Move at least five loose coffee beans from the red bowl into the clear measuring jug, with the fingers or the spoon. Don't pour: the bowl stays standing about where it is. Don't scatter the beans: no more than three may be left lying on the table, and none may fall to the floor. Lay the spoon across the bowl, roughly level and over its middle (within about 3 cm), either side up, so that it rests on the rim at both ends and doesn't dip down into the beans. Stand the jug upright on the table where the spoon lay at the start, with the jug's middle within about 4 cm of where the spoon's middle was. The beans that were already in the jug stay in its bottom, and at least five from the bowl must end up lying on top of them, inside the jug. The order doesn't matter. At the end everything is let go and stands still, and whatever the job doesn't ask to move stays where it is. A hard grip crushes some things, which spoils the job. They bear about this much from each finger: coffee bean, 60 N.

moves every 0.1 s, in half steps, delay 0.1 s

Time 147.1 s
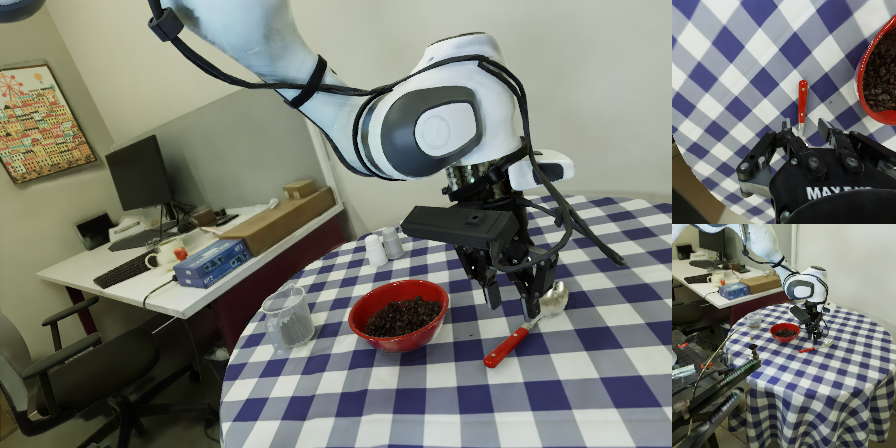C518 R540586358497600497445501584045e455449321

R513546513
R517540514506498495500
R519534514506498495500
R519532514508500495500
R519532514508500495500
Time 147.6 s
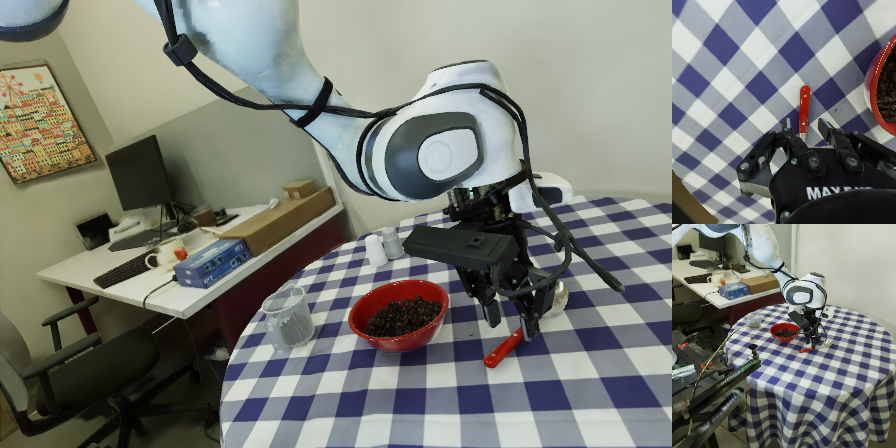C518 R539592357497600496445501583045e457452322

R517532514508500495500
R517528514506500495500
R518522516506498495500
R518516516508500495500
R516514517508500495500
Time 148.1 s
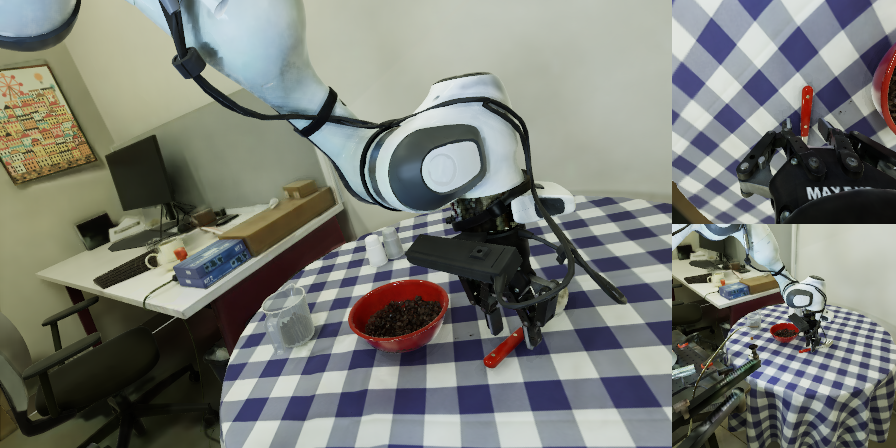C518 R540595357497600496445502583045e458454322

R515512515508500495500
R515512515508500497500
R513512511506500497500
R509508507504498500460
R507506505502498500460
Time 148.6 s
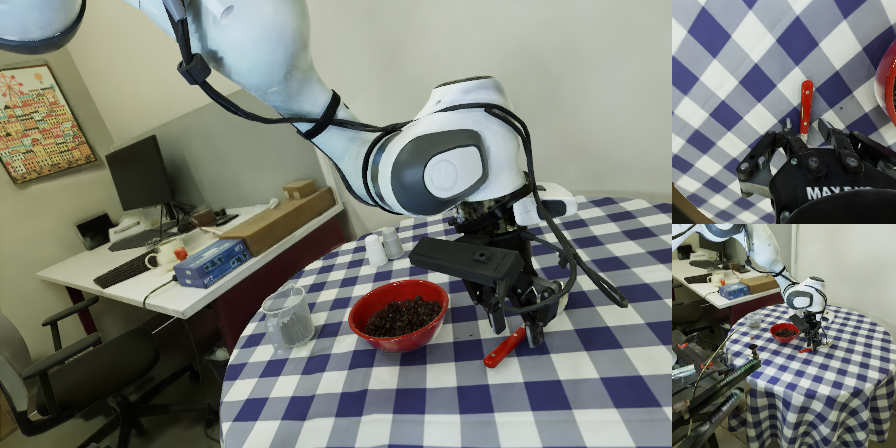C518 R541596359499600499445500584041e458456322

R502502504502498500460
R500498502500500500468
R498500498500500500477
R496500498500500500486
R496500498500500500486
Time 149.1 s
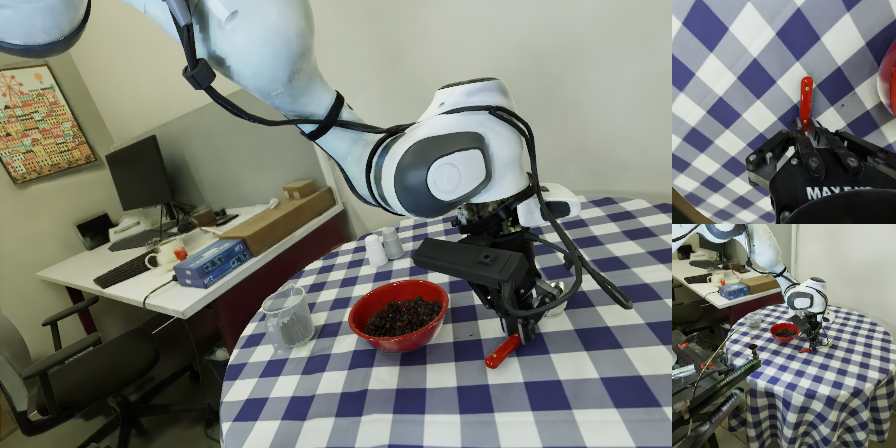C518 R542596360499600500445500583014e458455321

R496500498500500500486
R496500498
R496500498
R496500498
R496500498
R496500498
R496500498
R496500498
R496500498
R496500498
R496500498
R496500498
R496500498
R496472498
R496442498
R494396499
R490354497
R458362502
R426384507495498507490
R404416509491500507490
